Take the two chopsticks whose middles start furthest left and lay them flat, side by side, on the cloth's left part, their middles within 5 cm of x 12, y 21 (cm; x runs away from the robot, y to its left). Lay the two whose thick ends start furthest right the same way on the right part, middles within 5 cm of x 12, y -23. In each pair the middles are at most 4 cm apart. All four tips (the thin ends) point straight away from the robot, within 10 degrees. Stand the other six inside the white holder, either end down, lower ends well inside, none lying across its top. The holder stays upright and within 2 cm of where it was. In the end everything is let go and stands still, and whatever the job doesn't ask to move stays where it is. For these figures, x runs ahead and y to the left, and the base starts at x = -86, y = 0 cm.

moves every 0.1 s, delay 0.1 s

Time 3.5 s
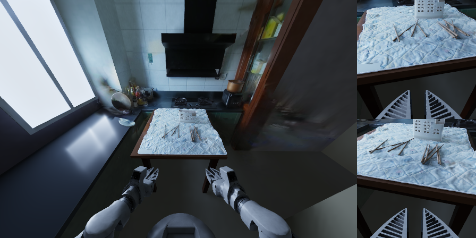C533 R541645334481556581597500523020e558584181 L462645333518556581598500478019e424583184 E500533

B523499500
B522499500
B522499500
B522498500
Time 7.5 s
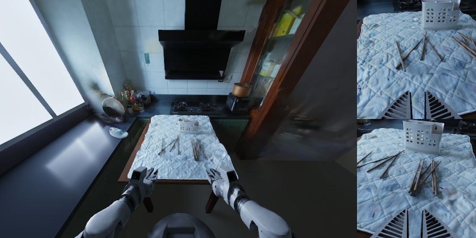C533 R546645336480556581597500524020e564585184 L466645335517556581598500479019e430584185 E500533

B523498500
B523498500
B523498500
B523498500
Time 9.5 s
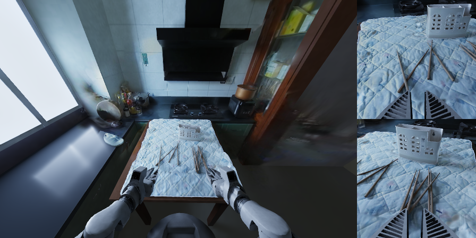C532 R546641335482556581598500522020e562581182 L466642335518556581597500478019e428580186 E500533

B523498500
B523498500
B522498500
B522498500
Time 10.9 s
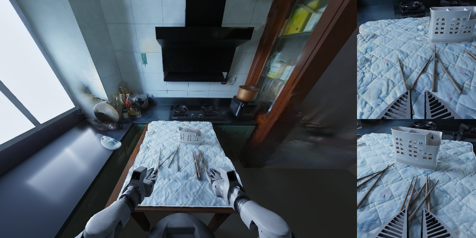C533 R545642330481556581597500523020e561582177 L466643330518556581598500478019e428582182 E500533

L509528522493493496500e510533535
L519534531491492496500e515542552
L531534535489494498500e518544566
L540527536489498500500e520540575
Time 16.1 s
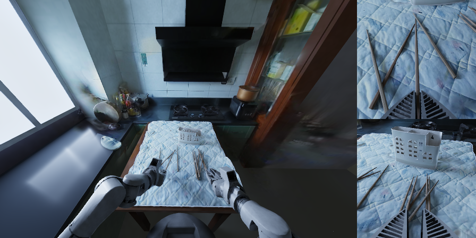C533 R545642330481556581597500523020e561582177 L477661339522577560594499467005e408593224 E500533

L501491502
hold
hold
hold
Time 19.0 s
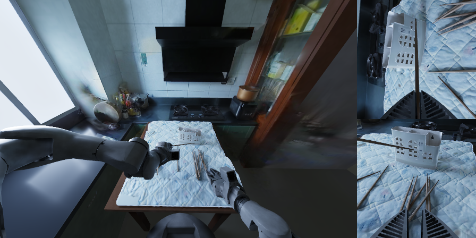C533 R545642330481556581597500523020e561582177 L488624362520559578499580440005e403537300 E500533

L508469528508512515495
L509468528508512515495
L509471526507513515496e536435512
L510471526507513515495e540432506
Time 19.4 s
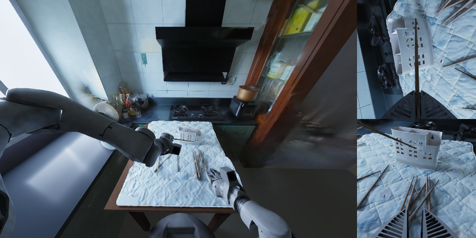C533 R545642330481556581597500523020e561582177 L490616370520558579471580448005e414516308 E500533

L512467529508513514495
L512470527507513514496
L510473525506513515495
L510474525506514515495e545448484
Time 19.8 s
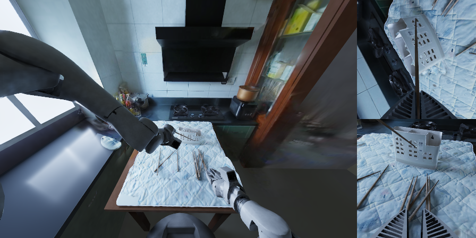C533 R545642330481556581597500523020e561582177 L492608379522557579446575461005e429493308 E500533

L510475525506514515495e544454481
L512473525506514515495
L510475524505513515495
L508477524505513515495
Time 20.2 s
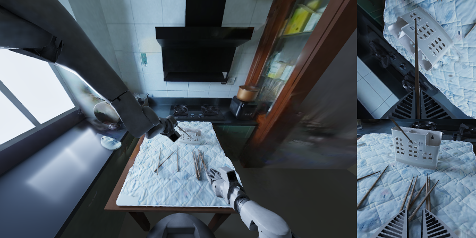C533 R545642330481556581597500523020e561582177 L496599389525557578423561480005e446475300 E500533

L508478524505514515495
L507479523505514515495
L507479523505513515496
L507480523505513515495
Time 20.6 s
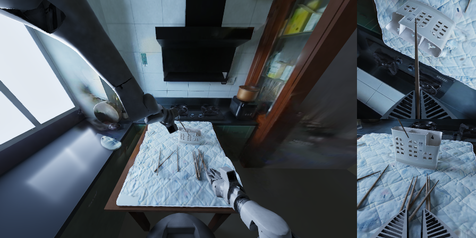C533 R545642330481556581597500523020e561582177 L498592397528557577411546498005e456469295 E500533

L506480524505514515495e513495491
L505480524505514515495e508497494
L504481524505513514495
L504482524505513514495
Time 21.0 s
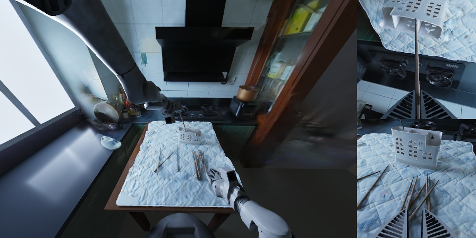C533 R545642330481556581597500523020e561582177 L501584407531558575405526519005e462467291 E500533

L505482525505513514496
L504495515503508508495e497504506
L502508505501502503496e488506510
L499517500
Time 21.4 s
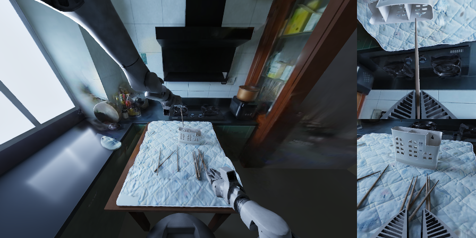C533 R545642330481556581597500523020e561582177 L504579414533558574406510534005e465468291 E500533

L500517501
L501517500
L502517500e489510512
L501516501e486510513
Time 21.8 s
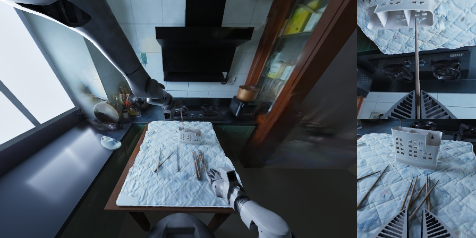C533 R545642330481556581597500523020e561582177 L504585414533559574406510533005e463471295 E500533

L498516502
L499511501
L501511501
L502513501e491511510
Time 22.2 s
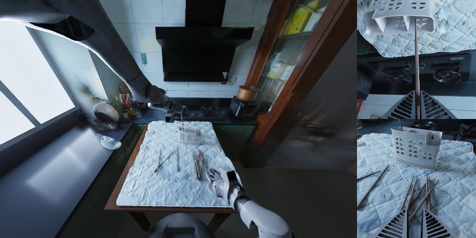C533 R545642330481556581597500523020e561582177 L505591414533559574406511533005e460475299 E500533

L502517500e489512512
L498517502
L500517502
L501516501
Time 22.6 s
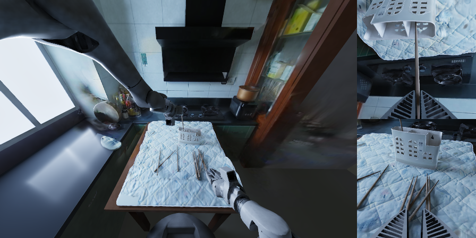C533 R545642330481556581597500523020e561582177 L506596414533559574406511533005e458478302 E500533

L501517500e493513510
L501517500e491514510
L498512501
L499511501
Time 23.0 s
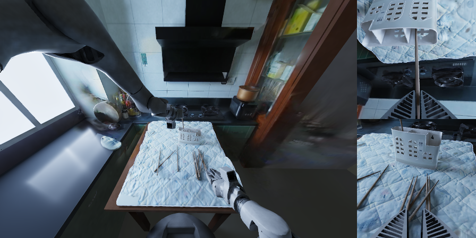C533 R545642330481556581597500523020e561582177 L507602414533559574406510533005e457483305 E500533

L501513502
L501516501
L501517500e493515509
L500517501e491515509
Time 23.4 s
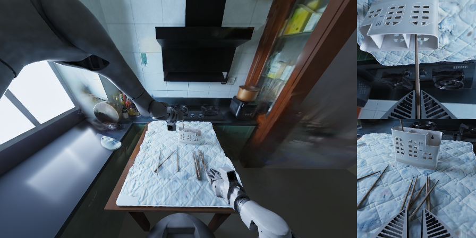C533 R545642330481556581597500523020e561582177 L508606415533559574406510534005e457487307 E500533

L498518501
L499517500
L501516501
L501512501
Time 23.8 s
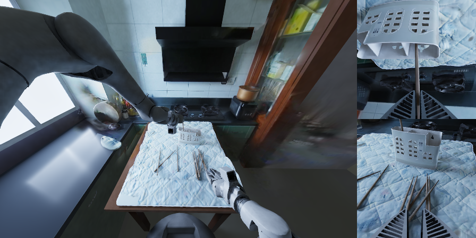C533 R545642330481556581597500523020e561582177 L508612415533559574406511533005e456491310 E500533

L500506500500500500515e495506503
L499502500500500500515e494503502
L497502500500500500513
L497503500
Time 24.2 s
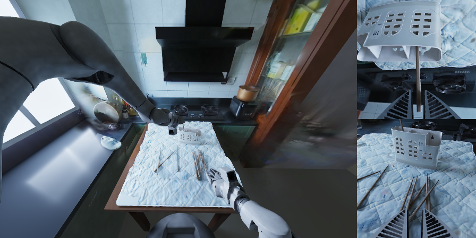C533 R545642330481556581597500523020e561582177 L509614415533558574406511533017e455494311 E500533

L498503500
hold
hold
L492484484
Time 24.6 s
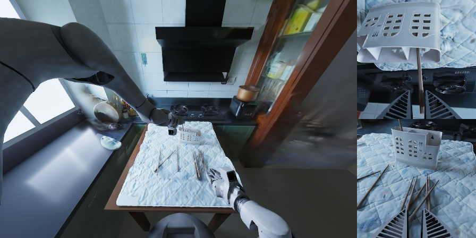C533 R545642330481556581597500523020e561582177 L508614415533558574406511533019e454493311 E500533

L485468469
L482458463498495494500
L482459462496490488500
L489474478490479474500e442494490
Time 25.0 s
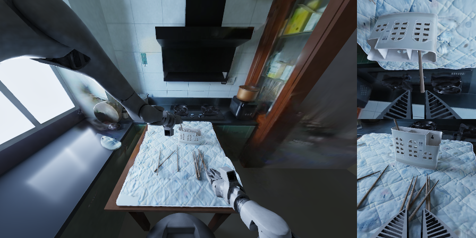C533 R545642330481556581597500523020e561582177 L502605402533560573406516529019e446484306 E500533

L497488496485470462500e434522501
L492501501481466458500
L492506499480466458500
L492507499480466459500
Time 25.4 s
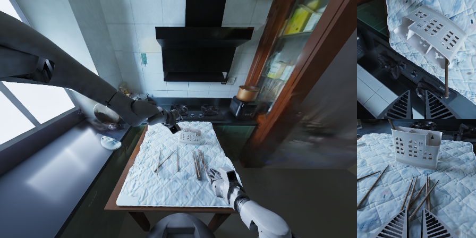C533 R545642330481556581597500523020e561582177 L503598399534558574425564484019e423489304 E500533

L491511498480466459500
L491513497480467460500
L490518495479467460500
L491519494479467460500
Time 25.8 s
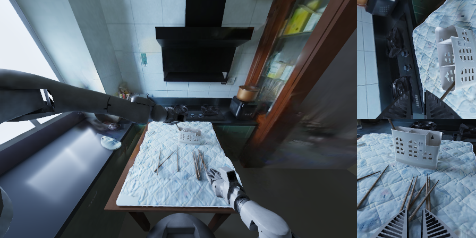C533 R545642330481556581597500523020e561582177 L503595400535556575502580440019e406512302 E500533

L490521494479467461500
L492520494479467460500e487560488
L495517495479467459500e490558486
L496524493485481477500
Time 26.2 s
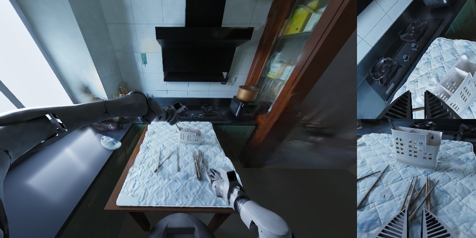C533 R545642330481556581597500523020e561582177 L501595400533556576563547438019e401529299 E500533

L500518494494495494500
L502504498
hold
hold
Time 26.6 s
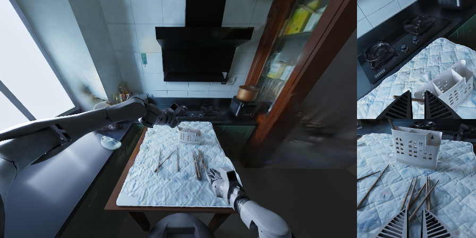C533 R545642330481556581597500523020e561582177 L500600399532559574574533442019e400538298 E500533

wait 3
L503501499e500502500
L511504496501502499500e504509501
L523510491501504499500e508518502
L536516485501505498500e514528504
L546520479501506497500e519537504
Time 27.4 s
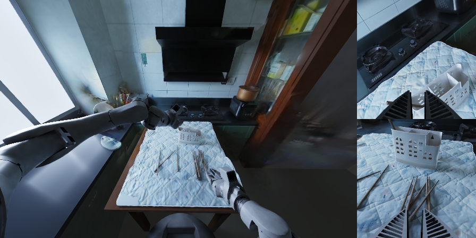C533 R545642330481556581597500523020e561582177 L506602398535557575573533440019e402543298 E500533

L552523474500506496500e523545500
L556523470500505494500e527553495
L557522467500503492500e531559488
L554520465499501491500e534562480
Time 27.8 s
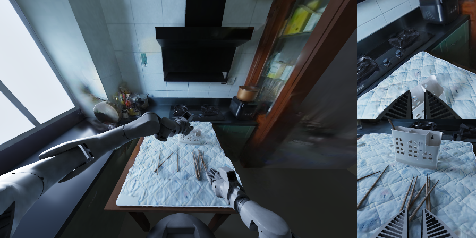C533 R545642330481556581597500523020e561582177 L528608389544550574572529437019e413563296 E500533

L547517467498499489500e537563471
L537516470496495488500e539563461
L524520472494492489500e542560452
L510524475493488490500e543554444
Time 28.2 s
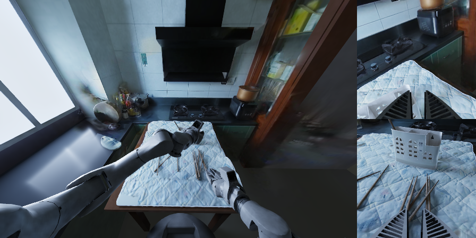C533 R545642330481556581597500523020e561582177 L540611382546545577579518442019e426584285 E500533

L496531477490485490500e542546438
L481538478488483492500e542537433
L469547475487481494500e541528431
L462555469485481496500e539519431
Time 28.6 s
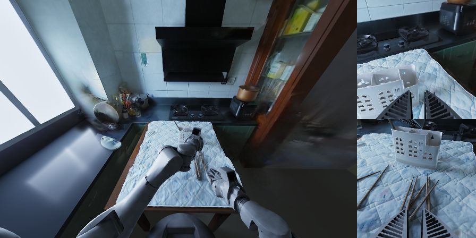C533 R545642330481556581597500523020e561582177 L534623376532549581592503462019e442601261 E500533

L454560465484481499500e537511434
L453560459484482500500e534504440
L455558455484484501500e529498446
L458552455485486502500e525495455
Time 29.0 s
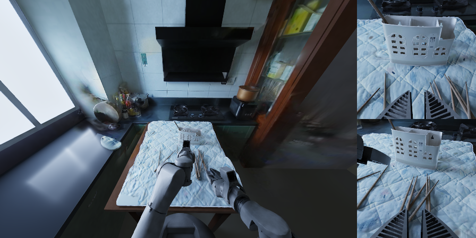C533 R545642330481556581597500523020e561582177 L513645364510565575599498489019e456606237 E500533

L466543458488489502500e520494463
L474531466491492502500e515494473
L485519478494496501500e509496484
L495507491497499500500e504498494
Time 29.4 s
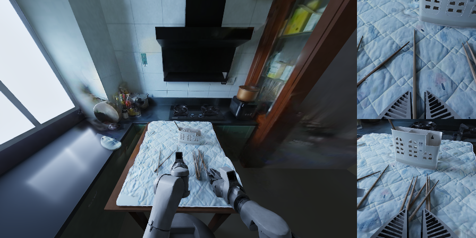C533 R545642330481556581597500523020e561582177 L500661349498576565600500503019e463604224 E500533

L499501498
hold
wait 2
L499503504
L498508508
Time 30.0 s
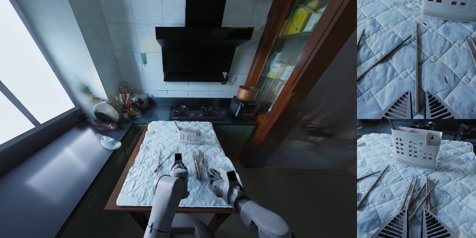C533 R545642330481556581597500523020e561582177 L499663348498577564600500504019e464603223 E500533

L499510511
L500510511501499500500
L501509508e487504511
L501509505e484504511
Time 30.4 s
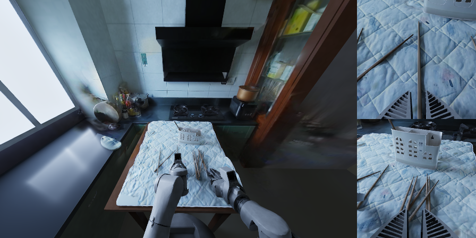C533 R545642330481556581597500523020e561582177 L499667351497577564600500505019e463604225 E500533

L496506505
L500504502
L501502501500500500481
L501501501500500500481e496501503
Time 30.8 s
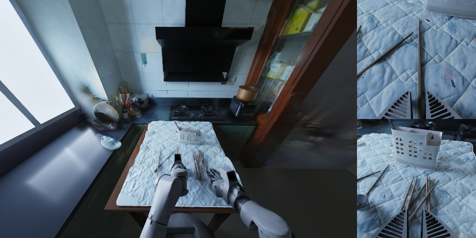C533 R545642330481556581597500523020e561582177 L498669352497577564600500505012e459605228 E500533

L501500501500500500495e495501503
L500500501500500500495
L502500500500500500495
L501490500
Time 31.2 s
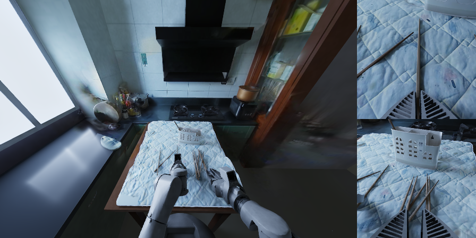C533 R545642330481556581597500523020e561582177 L498669352497577564600500505005e459605228 E500533

L501480500
L501469501
L502464501
L502476501e503500505
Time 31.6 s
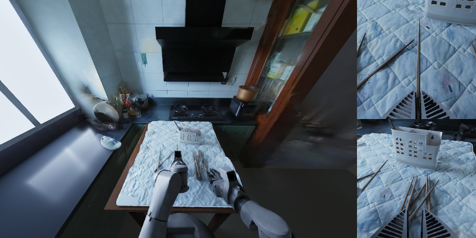C533 R545642330481556581597500523020e561582177 L498661352496577564600501505005e461605229 E500533

L502491501e498501503
hold
hold
hold
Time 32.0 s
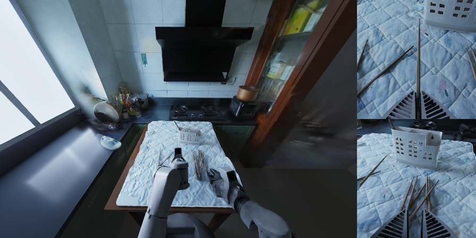C533 R545642330481556581597500523020e561582177 L498657352497577564600500505005e460605230 E500533

L500492498505507502495
L501485496511513505496
L498485495513515507496
L496486495512515508496
L496485497512514509496
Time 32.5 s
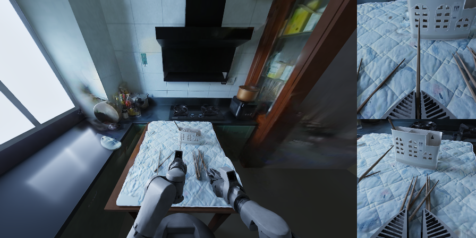C533 R545642330481556581597500523020e561582177 L500651351504567574599507488005e445605227 E500533

L497484499513513510495
L497483500513513511496
L498483501512513511496
L498482504512512512495
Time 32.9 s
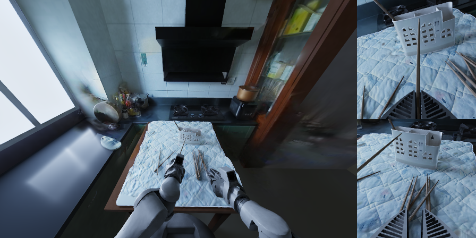C533 R545642330481556581597500523020e561582177 L500643351512553584592526470005e425602230 E500533

L499481506512511513495
L499481507512511513496
L499480508512511514496
L499481509511510515496
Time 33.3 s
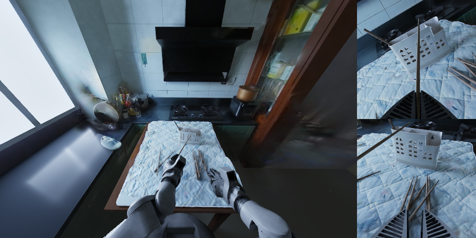C533 R545642330481556581597500523020e561582177 L500637352516543589581545463005e415598236 E500533

L499480510511509515496
L498480511510508516495
L498481512510508517496
L498480514509508517496
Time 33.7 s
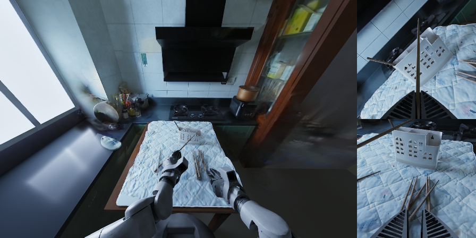C533 R545642330481556581597500523020e561582177 L501630355520534592564567462005e409594246 E500533

L498480515509507517496
L497478517509507518496
L498478517508507518496
L497475520507506518496
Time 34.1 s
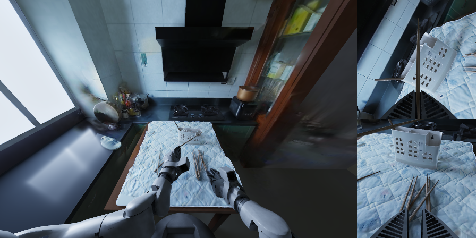C533 R545642330481556581597500523020e561582177 L501624359523529593540584463005e406588260 E500533

L497475520507506519495
L496472523507506519496
L496472525507506518496e502482528
L498477521505506518496
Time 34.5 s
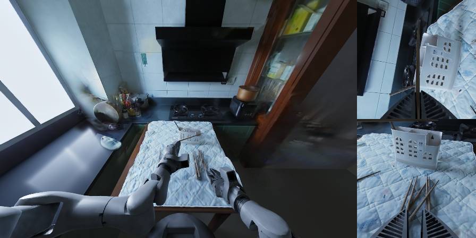C533 R545642330481556581597500523020e561582177 L501616365525528593512594468005e407580277 E500533

L499484518504506519496
L499480521504507519496
L498477523504507519495
L498472526505507519496e493469518
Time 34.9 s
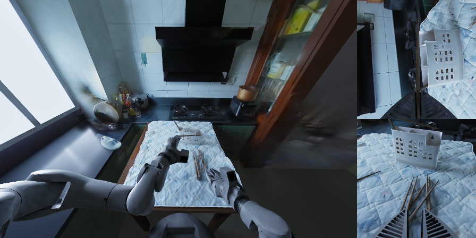C533 R545642330481556581597500523020e561582177 L501611371526532591483594472005e407570287 E500533

L500473525504507519496e489475508
L500485519501508519496
L500482520502509519496
L499478522503509519495
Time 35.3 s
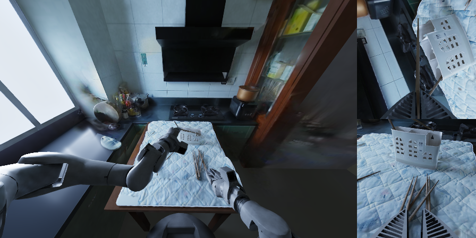C533 R545642330481556581597500523020e561582177 L501603379527536589456587478005e404558293 E500533

L500478522502509519496
L500478523502509518496
L499477524502509518495
L498478524501510518496
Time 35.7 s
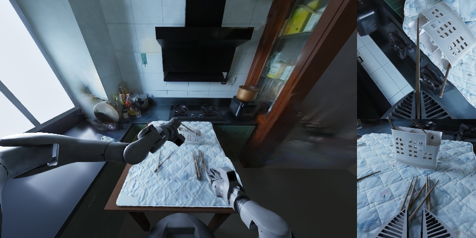C533 R545642330481556581597500523020e561582177 L502596387529543586432572487005e400543297 E500533

L499477524502511518495
L499476525503511518496
L500477524502511517496
L501477524502512517496
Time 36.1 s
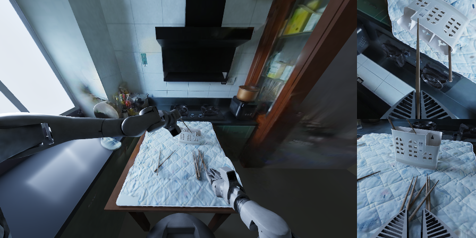C533 R545642330481556581597500523020e561582177 L502590396530550582415552499005e399528298 E500533

L501477524502512517495
L501477524502512516495
L502477524502513516496
L502478524503514516495
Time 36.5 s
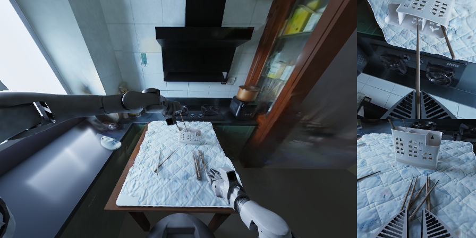C533 R545642330481556581597500523020e561582177 L502582405531556577406531516005e401516300 E500533

L502479523503514515496e513478506
L502493514502508509495
L502507504501502503495
L503516498
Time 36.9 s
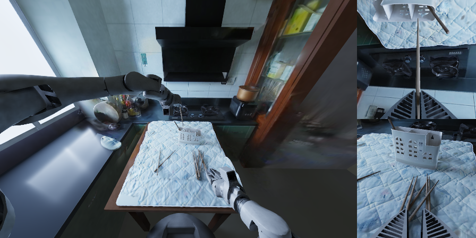C533 R545642330481556581597500523020e561582177 L502577412533558575406515530005e405509302 E500533

L503517498
L504517498
L504517498
L504517498
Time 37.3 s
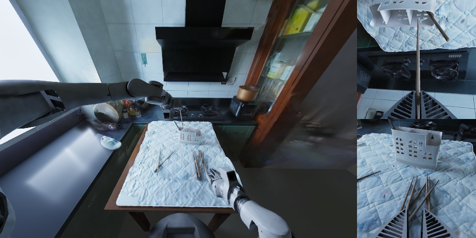C533 R545642330481556581597500523020e561582177 L503583412532558575406514530005e406512303 E500533

L504517498
L503512498
L503512498
L503514499
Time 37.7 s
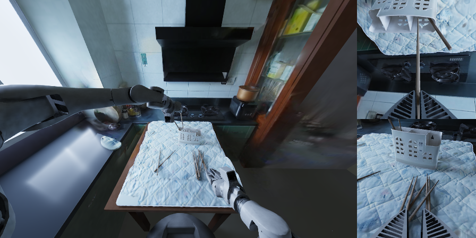C533 R545642330481556581597500523020e561582177 L503588412532558575406514530005e406515304 E500533

L503517498
L503516499
L503517499
L503517499
